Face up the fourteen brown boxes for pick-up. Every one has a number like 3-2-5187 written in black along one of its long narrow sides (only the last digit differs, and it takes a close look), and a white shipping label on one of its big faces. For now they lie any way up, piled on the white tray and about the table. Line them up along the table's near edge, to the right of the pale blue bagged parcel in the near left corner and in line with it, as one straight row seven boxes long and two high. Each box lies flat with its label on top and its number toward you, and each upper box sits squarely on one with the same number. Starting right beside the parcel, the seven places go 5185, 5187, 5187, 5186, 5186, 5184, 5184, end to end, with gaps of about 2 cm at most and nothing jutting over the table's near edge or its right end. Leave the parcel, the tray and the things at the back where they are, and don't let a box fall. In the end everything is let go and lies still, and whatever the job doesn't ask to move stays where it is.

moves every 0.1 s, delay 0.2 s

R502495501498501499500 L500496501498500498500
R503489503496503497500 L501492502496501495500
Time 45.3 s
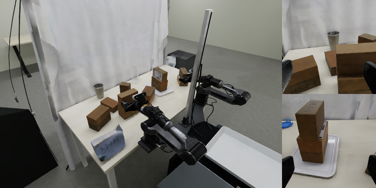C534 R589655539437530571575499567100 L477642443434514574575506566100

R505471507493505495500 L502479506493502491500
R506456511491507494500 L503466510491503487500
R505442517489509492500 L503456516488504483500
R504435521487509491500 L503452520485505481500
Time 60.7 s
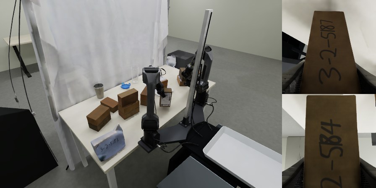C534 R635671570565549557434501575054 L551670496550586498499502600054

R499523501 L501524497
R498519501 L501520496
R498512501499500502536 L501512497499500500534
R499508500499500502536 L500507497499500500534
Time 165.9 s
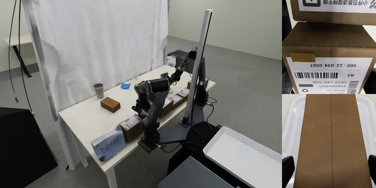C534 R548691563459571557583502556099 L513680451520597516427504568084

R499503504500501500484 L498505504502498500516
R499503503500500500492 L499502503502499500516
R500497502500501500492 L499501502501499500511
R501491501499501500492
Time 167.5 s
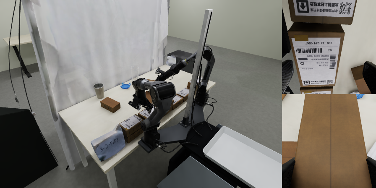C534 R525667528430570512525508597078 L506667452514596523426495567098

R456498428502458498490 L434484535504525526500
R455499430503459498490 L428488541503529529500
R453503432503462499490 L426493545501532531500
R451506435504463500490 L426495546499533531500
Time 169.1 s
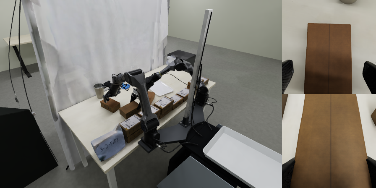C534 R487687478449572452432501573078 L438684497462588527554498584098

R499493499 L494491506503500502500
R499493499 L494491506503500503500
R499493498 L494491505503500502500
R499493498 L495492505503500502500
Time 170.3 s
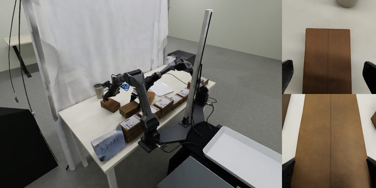C534 R487686478449571451431501573078 L436684499460587529555497584098

hold
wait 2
R501506503499500498490 L496505503
R502511506 L492511506
R501518507 L486522509
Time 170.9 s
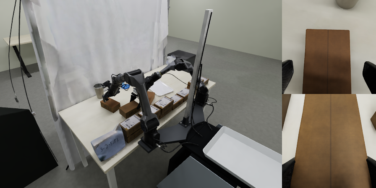C534 R487686478449570451431501573078 L436683499460587530555496584098

R500527506500501499490 L482534511500499500500
R501528502 L483537510
R502526501 L485534509
R502519501501501498523 L489525507
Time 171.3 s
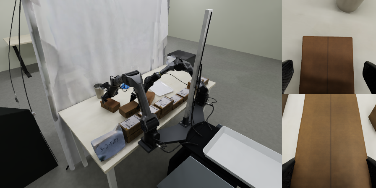C534 R486688479449570450431502573078 L431690502460586530555496584098

R503514501501501498523 L492517506
R503513501501501498514 L495510503500500500470
R503513501 L498506501500500500470
R506505503502500498500 L499504500499500500483
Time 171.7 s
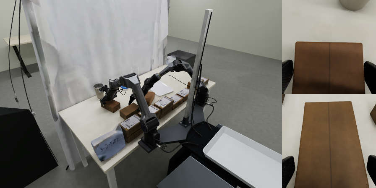C534 R486690479448569450432502573098 L428697505459586530555497584092

R508497505502499499500 L499505499499499500485
R516489510 L500497499499499499485
R523483515502497499500 L501489498500499499485
R527483519500499497500 L504471497
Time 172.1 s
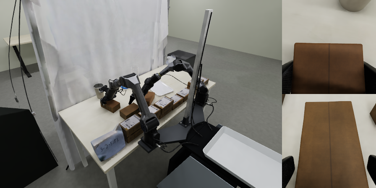C534 R487689480448569450432501573099 L427697505459586530555497584084

R527486520497500495500 L506454496501499498490
R524495525489505491500 L522442486503496491490
R522502529481510489500 L538438476505494484490
R525491540477513491500 L556446468509490476490
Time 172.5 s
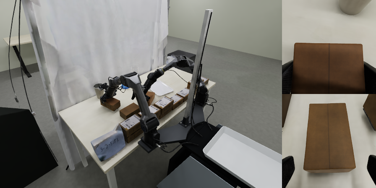C534 R493681487448569449432503573099 L429689503460587530554496584084

R527476548475515495500 L568456464511487471490
R530455547480513503500 L576466465514484467490
R532443543487510508500 L580470469515482464490
R535436532495506512500 L582472474517480462490
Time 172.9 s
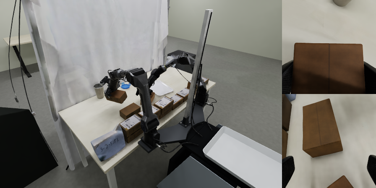C534 R500675501444560443445525580099 L446668495477590536540475588084

R538434523501503514500 L583472478518479460490
R543436513508500514500 L583472482518478457490
R546439507512499514500 L583471486518478455490
R548442499516497514500 L581470490517479451490
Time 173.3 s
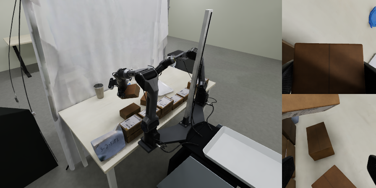C534 R510652513431548446450522584099 L474656488502586551504449586084

R549444493519496514500 L578469493517480449490
R547444483523492514500 L573468498515481446490
R544444475525489514500 L569466500514482444490
R521461457520479509500 L556469504512485446490
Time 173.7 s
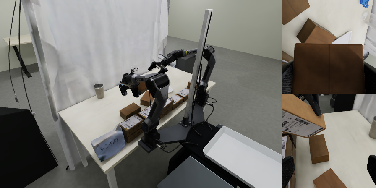C534 R524629514422543454447495585099 L499644486525567570456444570084

R499478444514471504500 L546473505510488449490
R482499444505471499500 L531481506507492461490
R476515451499476495500 L521488506504495472490
R479521470497486493500 L511493504502498485490
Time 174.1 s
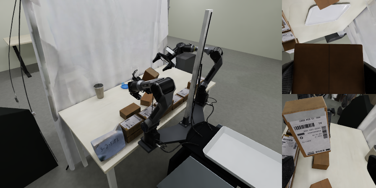C534 R530613501428543445432470566099 L514634488539540583419472551084

R484519483497493494500 L505497503501499493490
R491513493498497496500 L503499501501500496490
R495509497499499497500 L504500501500501496490
R496507499 L505499501501501496490
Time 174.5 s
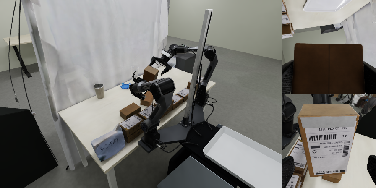C534 R525617491440544434420474554099 L516632489540533586414482547084

R496507499 L505499501501501496490
R496507500 L505499500501501496490
R496508500 L505499500501502496490
R497506500 L505499500501502497490
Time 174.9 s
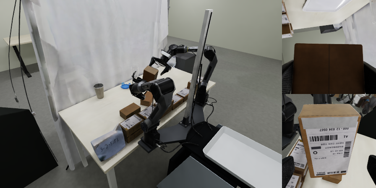C534 R525617491440545433420474554099 L515632489539532586413483546084

R498504500 L504498500
R499502500 L503498500
L502499499
hold
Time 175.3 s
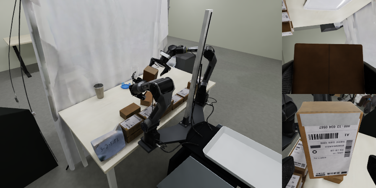C534 R524618490442545433419476554099 L516632489541531586413485547084

hold
hold
hold
hold
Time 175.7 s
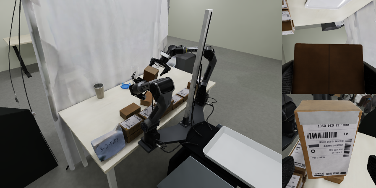C534 R524618490442545432419476554099 L517631489542530586413485548084

R496503497499499500500
R492506493
R487509485498497499500
R483510479497496499500
R483509478497495500500
R484507479497496500500
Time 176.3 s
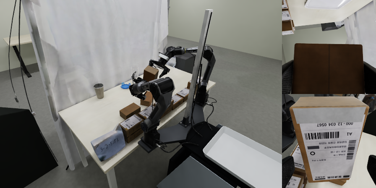C534 R522622487444546431417479552099 L517631489542530586413485548084

R488503485498497501500
R492501490
R496498495499499502471
R497496498499499502471
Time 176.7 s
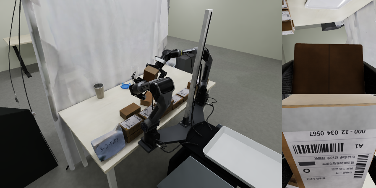C534 R517625481448545427415482549099 L517631489542530586413485548084

R498496499499499502484
R499496499499500502492
R499496499499500502492 L500500500499500500516
R499496499499500502492 L500500500499500500516
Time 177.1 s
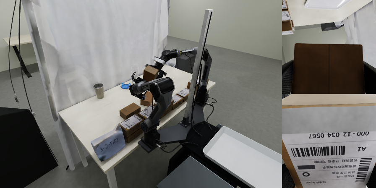C534 R517626480449545427415482549079 L516631489541530586413485547084

R499496500 L500500500500500500511
R500496500
R500497500 L499498495500500502500
L498496490
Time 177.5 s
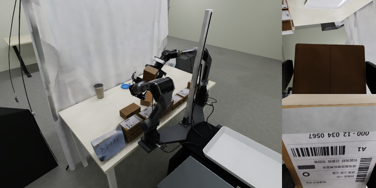C534 R516625480448544427415481549079 L517631489542530586413485547098

L492493478499499503500
L486491467498497503500
L479506462493493514500
L476522461488491525500
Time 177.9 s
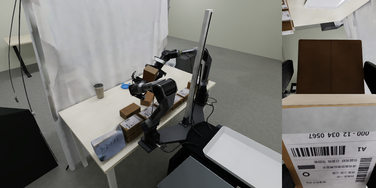C534 R516625480448544427415481549079 L515629485540531586413483547098

R504500506501500500490 L479536477487504536500
R507500512502501501490 L482544493488518542500
R527500512506501498490 L484540507493529545500
R546500511510500495490 L485534515496535545500
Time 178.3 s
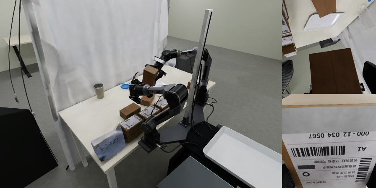C534 R516625481448544427415481549078 L509636475529549582421464549098

R568505498516498489490 L486529521499537543500
R581511488520498484490 L487527525501539542500
R585525494524504479490 L489524530503540541500
R584537504527509476490 L490523534505541540500
